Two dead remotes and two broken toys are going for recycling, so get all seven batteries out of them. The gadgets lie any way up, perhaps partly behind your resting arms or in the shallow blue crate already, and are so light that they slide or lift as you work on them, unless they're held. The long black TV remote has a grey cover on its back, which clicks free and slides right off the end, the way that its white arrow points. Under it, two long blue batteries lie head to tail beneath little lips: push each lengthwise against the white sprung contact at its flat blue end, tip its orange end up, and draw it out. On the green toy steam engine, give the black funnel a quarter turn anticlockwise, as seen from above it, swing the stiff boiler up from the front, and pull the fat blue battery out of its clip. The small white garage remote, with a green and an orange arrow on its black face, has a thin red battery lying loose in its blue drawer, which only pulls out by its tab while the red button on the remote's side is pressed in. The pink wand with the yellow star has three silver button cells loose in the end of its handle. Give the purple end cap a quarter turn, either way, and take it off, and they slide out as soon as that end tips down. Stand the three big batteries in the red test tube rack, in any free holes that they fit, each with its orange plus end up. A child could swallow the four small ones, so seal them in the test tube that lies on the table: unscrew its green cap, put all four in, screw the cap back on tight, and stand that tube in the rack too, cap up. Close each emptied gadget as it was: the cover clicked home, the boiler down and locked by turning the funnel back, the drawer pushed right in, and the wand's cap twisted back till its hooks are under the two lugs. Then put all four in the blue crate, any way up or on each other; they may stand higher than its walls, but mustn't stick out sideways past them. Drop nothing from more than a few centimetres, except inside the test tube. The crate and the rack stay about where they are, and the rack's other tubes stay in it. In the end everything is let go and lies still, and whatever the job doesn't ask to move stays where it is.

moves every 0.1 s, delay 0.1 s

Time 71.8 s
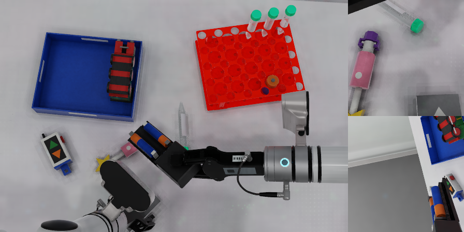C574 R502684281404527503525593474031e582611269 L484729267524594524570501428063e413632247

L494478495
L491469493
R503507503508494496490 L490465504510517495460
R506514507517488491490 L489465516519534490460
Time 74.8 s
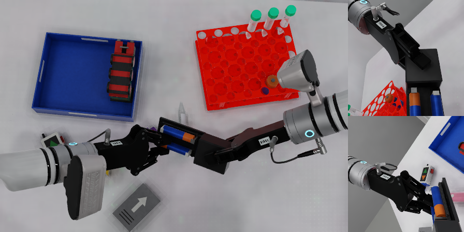C574 R518692286419556482539574555031e577604271 L500696292582552526483565426013e401619243

L500499500
L501499500
L503499499
L505499499
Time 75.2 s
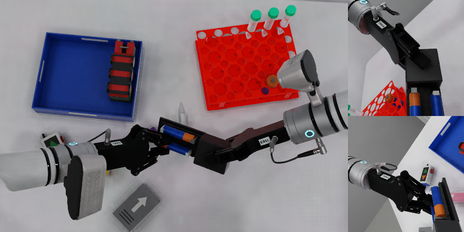C574 R518692286419556482539574555031e577604271 L500696292582552526483565426013e401619243

L505499498
L504499498
L502498499500499501490
L502498499500498502490
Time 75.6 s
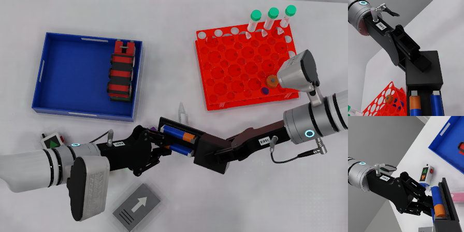C574 R518692286419556482539574555031e577604271 L501696292581552527483565426013e401618243

L500497498501496505490
L499497498502494507490
L499496498502492509490
L499496498502491510490
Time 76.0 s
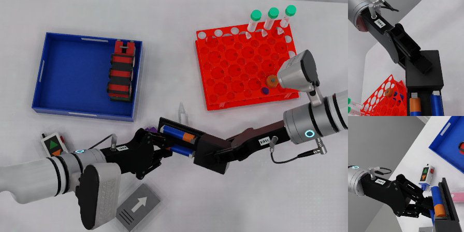C574 R518691286419556482539574555031e577604271 L501695291573559534483565426013e401614244

L499495498503492510490
L499496498503493509490
L500497499501495506490
L501498499500497503490
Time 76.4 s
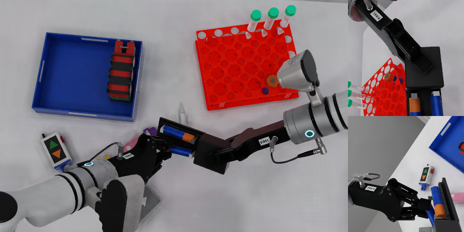C574 R518691286419556482539574555031e577604271 L500694290562566543482565426014e403611248

L499498500
L497499500
L493498500
L489497500
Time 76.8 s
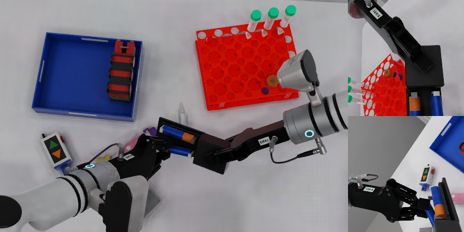C574 R517691286419555481538575555031e577604271 L499693290560567544482565426014e403609248

L488493498
R503502501 L486491496
R504503502 L489490493
L490490494
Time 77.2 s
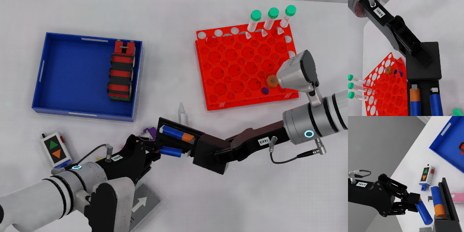C574 R517691286419556482539574555031e577604271 L494690288561567544482565426014e400605245

L493493496
L495495497
L498498498
hold
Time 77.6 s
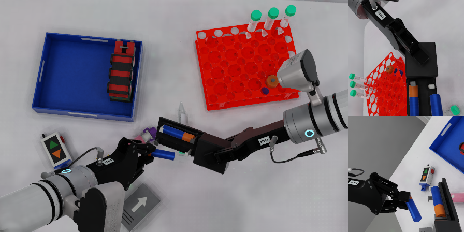C574 R517691286419556482538574555031e577604271 L492688287560567544482565426014e398603243

hold
hold
R505504496496502499490 L501501504503502502490
R510507493492504498490 L501503509507505504490
R522516484483508494490 L505508525516512510490
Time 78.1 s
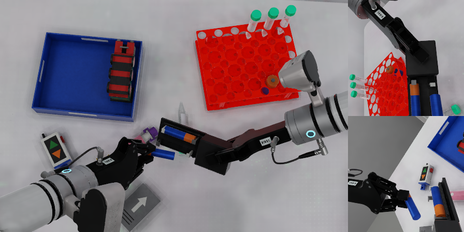C574 R519692285419556481541577549031e578606270 L492689289560566545478568430013e399604245

R531522478476512491490 L509512537524517515490
R534522476477510489490 L518513548529521518490
R531517479481507489490 L523515551529522520490
R525510486487503489490 L527514554529521520490
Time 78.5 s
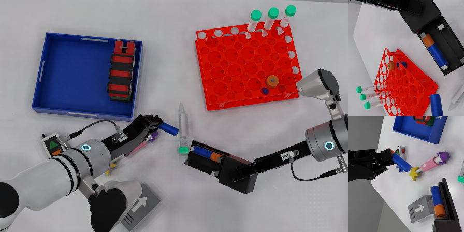C574 R532700276424560474558580516031e580609269 L496695307557563553444577469013e408609254

R521507489491500489490 L530514552528521519490
R515501494496497489490 L532516550526520520490e550513527
R513498496499496488490 L534518547525520520490e554514524
R509494500503495488490 L538514544526519519490
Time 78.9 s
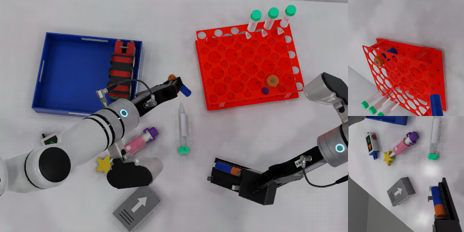C574 R540702272436569467570570511031e577604270 L507701329556557561422560516013e425616263

R507492502505494488490 L536517537524518519490
R504492503505495491490 L528515522516513514490
R502494503504496494490 L520510512510508508490
R501498501502498497490 L511506503504504504490
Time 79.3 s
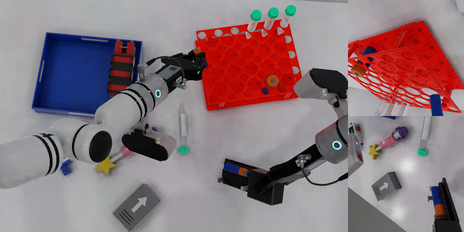C574 R542700272447578467578560519031e570595271 L517706341556551565417536543013e439623265

L504504499
hold
hold
hold
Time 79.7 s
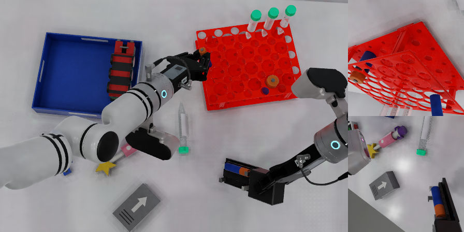C574 R542700273448579467578559520031e569593271 L518707341556552565417534544014e441625265

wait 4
L499500500
L498501500500499499490
L499503500
L499505500
L500505499
L499505499
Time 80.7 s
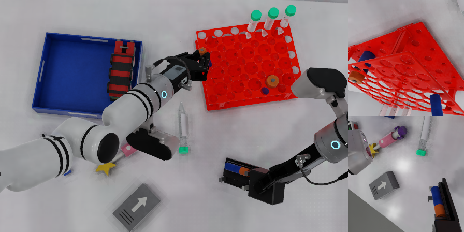C574 R542700273448579467578559520031e569593271 L517708341556551565417535544014e442627264

L499504500
L498503500
L499504499
L499504500
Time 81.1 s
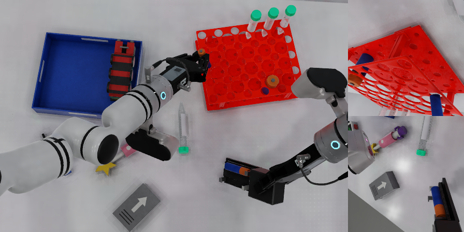C574 R542700273448579467578559520031e569593271 L517709341556551565417535544014e442627264

L502505498503500505490
L504505497505500510490
L507501497503499507490
L507499499505499508490
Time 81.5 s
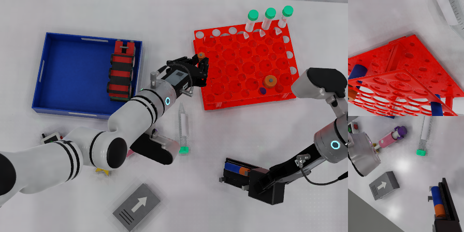C574 R542700273448579467578559520031e569593271 L518712341551553568414524545014e447626265

L506503498506500510490
L508503497504500508490
L505501498502500504490
L503499499
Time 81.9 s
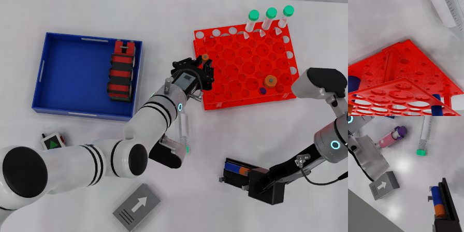C574 R542700273448579467578559520031e569593271 L519713340544555571412511546014e454623266

hold
hold
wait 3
L501501500500500501490
L501503500500500503490
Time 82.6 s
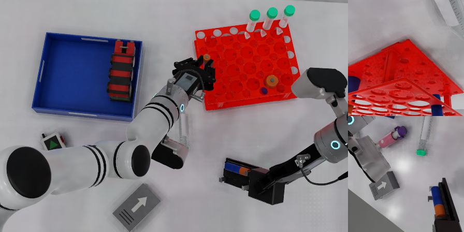C574 R542700273448579467578559520031e569593271 L519713340544555571412510546014e456623266

L501505499500500506490
L501507499499500508490
L502504500500500506490
L502504500
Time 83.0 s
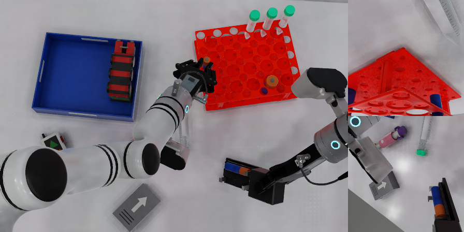C574 R542700273448579467578559520031e569593271 L519715340539559571412502547014e460622266

L500505500500500502490
L499504500499500501514
L500502500499500500513
L500500501500499500510
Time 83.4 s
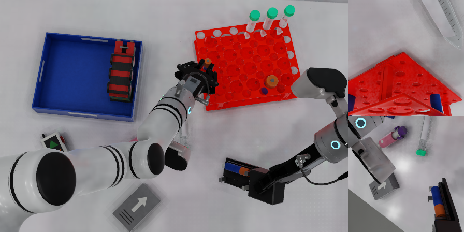C574 R542700273448579467578559520031e569593271 L520716339538559571412501547023e462622266

hold
hold
hold
hold
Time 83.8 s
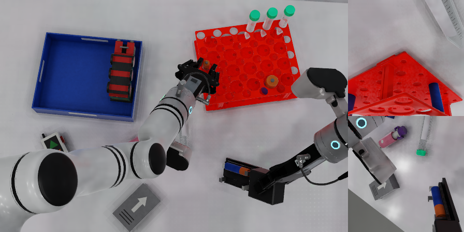C574 R542700273448579467578559520031e569593271 L519716340538559571411501546024e462621266

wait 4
L498496496
L497493493
L492484487
L489475482
R490494513502501495490 L489467468504517512500
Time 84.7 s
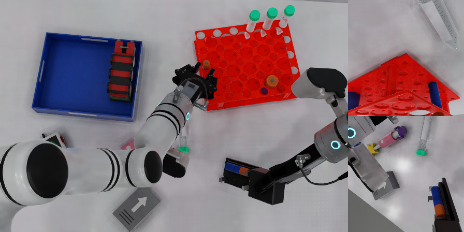C574 R542700273448579467578559520031e567591271 L517711333538560571411501547024e460613268

R479488525503502489490 L490463456507534523500
R471484531505500488490 L493462451509538524500
R473486528505499489490 L498463449510537521500e510440497
R475487527504500489490 L501470448510537518500e514450493
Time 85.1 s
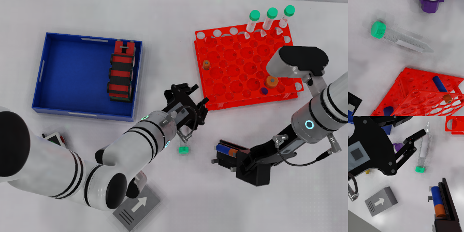C574 R533694283461588472587545519031e556586269 L514699312549568555450470581024e457593271

R476487527504500489490 L504471452512539517500
R481490520504499492490 L505482469509529511500
R487494512503498494490 L505491485506519506500
R495498504501499497490 L502498495503509503500
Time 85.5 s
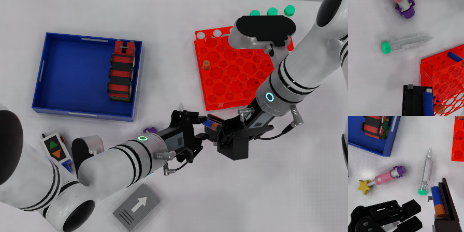C574 R526690292472593477592533520031e547585267 L515692298558571541494454589024e460580268

R498500502 Le504497498
hold
hold
hold
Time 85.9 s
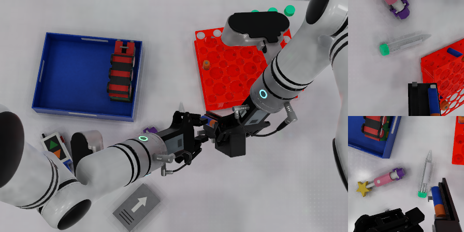C574 R526690292473593477592532521031e545585266 L515692298558571540496453588024e461579268

hold
L501501500
L503503502
L506508505
L508513507500500501500
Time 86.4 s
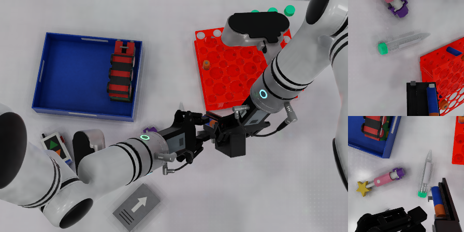C574 R526690292473593477592532521031e545585266 L517692300558570541496452588024e462581268

L509515507
L509515506
L506512503
L504508501
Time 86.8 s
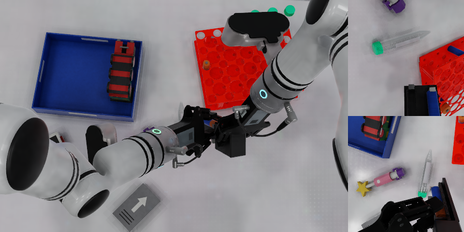C574 R526690292473593477592532521031e545585266 L520697302558571541497452588024e465585269

L502504500500500501475
L501502500500500500475
L500501500500500500486
L500500500500500500487
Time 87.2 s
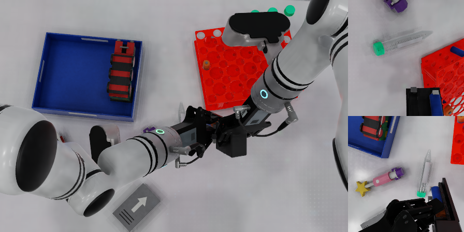C574 R526690292473593477592532521031e545585266 L521698303557571541497452588013e465586269

L500500500500500500487
L500500500500500500487
L499501500
L499502500
L498503501
L498504502
L498504502
L499503501
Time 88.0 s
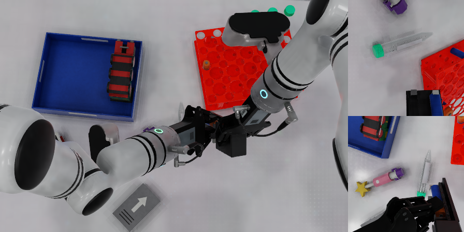C574 R526691292473593477592532521031e545585266 L520699303557571541497452588013e464587269

L499502500500501499490
L499501499500501497490
L497500499500503494490
L496499499500505491490
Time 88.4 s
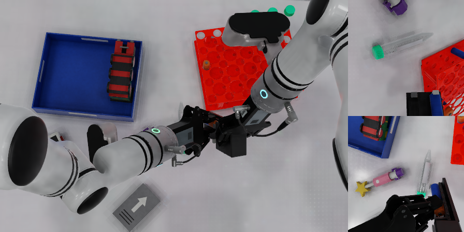C574 R526691292473593477592532521031e545585266 L520700303561569539497452588014e459590270

L495499500500506489490
L494499500500506488490e469523502
L494499500501505489490e477522500
L496500499502506490490
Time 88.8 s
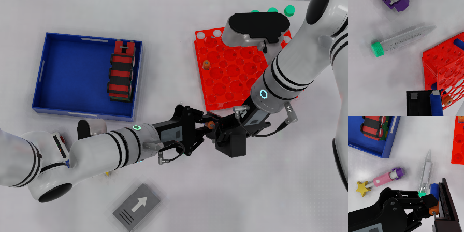C574 R526690292472593477592532521031e545585266 L518699303574558534497453588014e448598271

L497500499501504493490
L498500499500503496490
L500499499
L500498498
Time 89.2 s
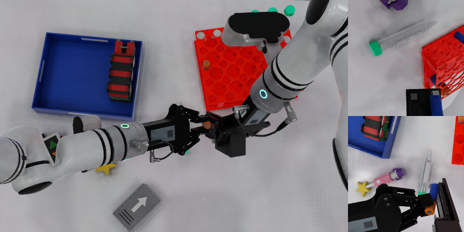C574 R526690292472593477592532521031e545585266 L517699303579552531497453588014e444602271

L500493496
L499489494
L493488495
R502501501 L489488495
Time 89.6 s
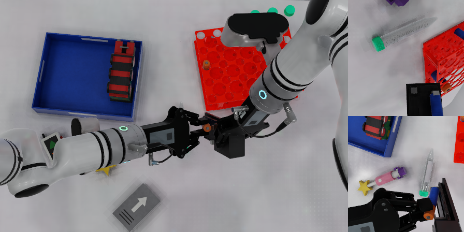C574 R525690292472593477592533521031e545585266 L516696300580552530497453588014e443600271

R502500500 L487490496
R502500500 L488491496
L491494498
L494496499
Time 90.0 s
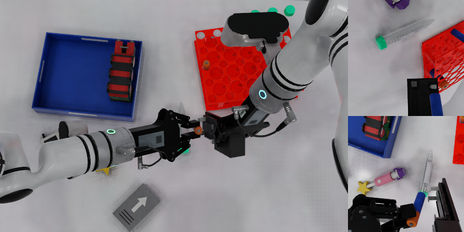C574 R525690292472593477592532521031e545585266 L512693299580552531497453588014e440596271

L498498500
hold
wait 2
R504502495497503499490 L502502499
R507504490496505498490 L505504499501500501490
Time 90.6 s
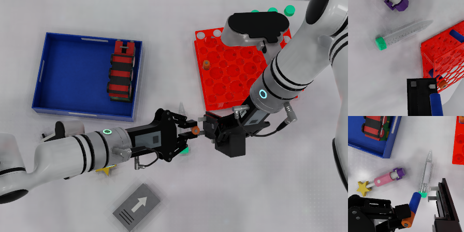C574 R526690291472593476593532519031e546585266 L511692299580552531497452588014e440596271

R516508478492509496490 L515511500501499503490
R522511468489513495490 L524517500501497504490
R528510463490512493490 L537520507499492501490
R530509463492509491490 L543522514497486499490
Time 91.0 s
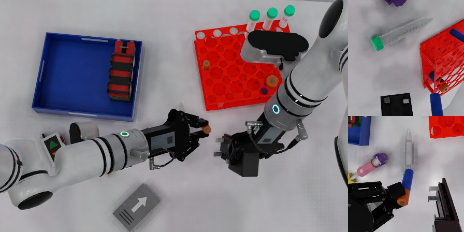C574 R535695280475591468596526500031e545585266 L520698301576554537494450587014e447601271

R526502472498500491490 L545520523496480496490
R522498480503494491490 L543518528495476493490
R516493489508490492490 L536516531494474491490
R513491495510487492490 L530514531494474490490e543528484
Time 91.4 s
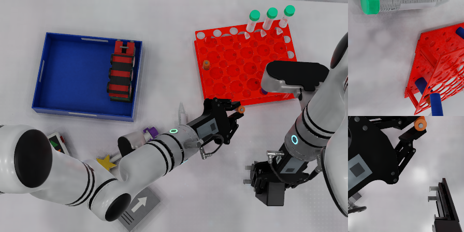C574 R545694270488594469599514506031e540579262 L536704315564550558461457581014e461611269

R507492499509489494490 L518511522495481493490e532520486
R503494501507492496490 L513506512497488495490
R500497501503496499490 L505504505498494498490
R498499501 L502502500
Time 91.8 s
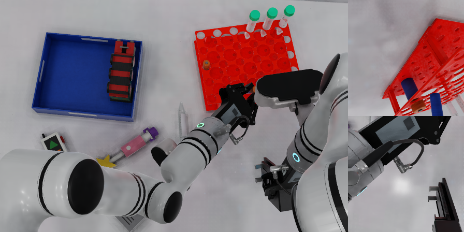C574 R547692270497597477598507518031e534574256 L541706322555548568442464573014e471618265

L500502499
hold
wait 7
L501501500
L501503499
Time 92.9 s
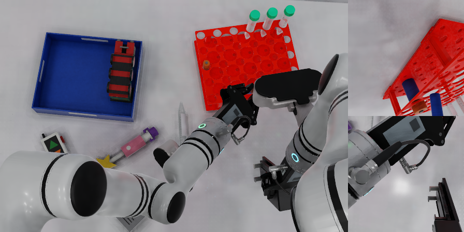C574 R547692270497597477598507518031e533573256 L542707322555549568442465573014e471619264

L501504499
L500505499
L500504500
L500504500
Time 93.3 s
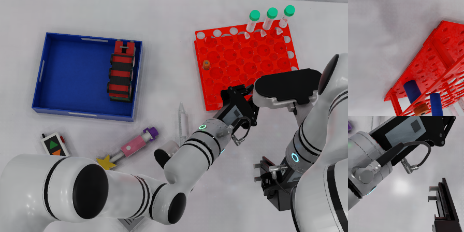C574 R547692270497597477598507518031e533573256 L542708322555549568442465573014e471620264

L501503499e494506499
L502503498e494506500
L500504499
L500503500
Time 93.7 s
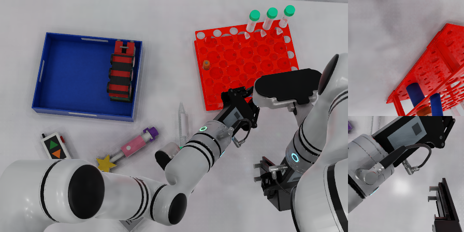C574 R547692270497597477598507518031e533573256 L542710322555549568442465573014e469622264

L499504502495500496490
L497504504491500493490
L494502506492500494490
L495502506493500494490
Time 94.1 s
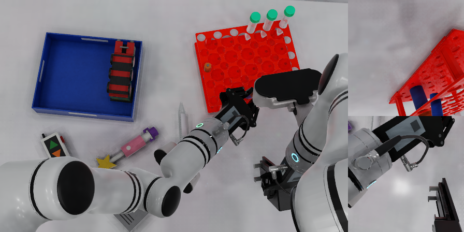C574 R547692270497597477598508518031e533573256 L542711322559551562440476576014e465623264

L495504506491500493490
L495505505492500494490
L495503505497500498490
L498501502
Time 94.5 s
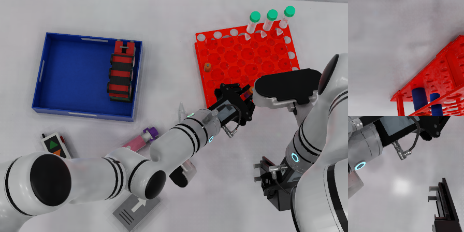C574 R547692270497597477598507518031e533573256 L541713323563552557439489578014e460624265

hold
hold
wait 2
L499500501498499499490
L500501501497499498490
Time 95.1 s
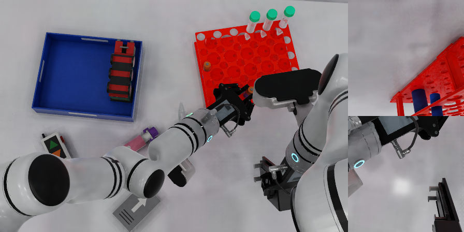C574 R547692270497597477598508518031e533573256 L541713323563553557438490578014e460625265

L500504501494498497490
L499508500490498497490
L499508499493499498490
L498508501
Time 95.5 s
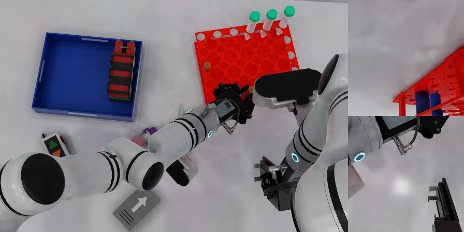C574 R547692270497597477598508518031e533573256 L541714324564555554436499577014e458626265

L499506499498499500514
L500503498499500500513
L501501498499500500510
hold
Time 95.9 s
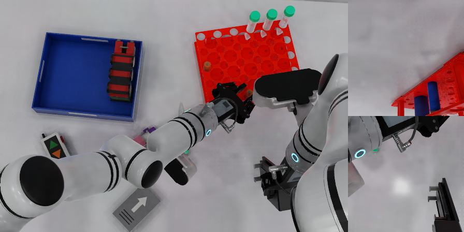C574 R547692270497597477598508518031e533573256 L540716324564556553436500577024e458627264

hold
hold
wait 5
L497496498
L494493496
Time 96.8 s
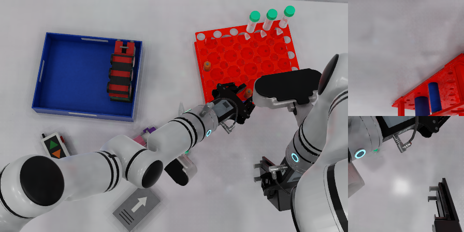C574 R547692270497597477598508518031e533573256 L540716322564556552436501577024e457625265

L486483493
L481475489
L475480485497498503539
L472487483495498507539
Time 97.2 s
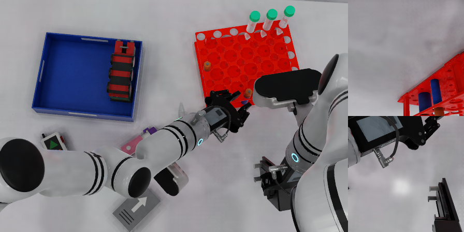C574 R547692270497597477598508518031e533573256 L534710316563559551436501577036e454616269

L472491480493498508526
L481492489495499505508
L481495488496499505500
L476500481495499507500e510473501
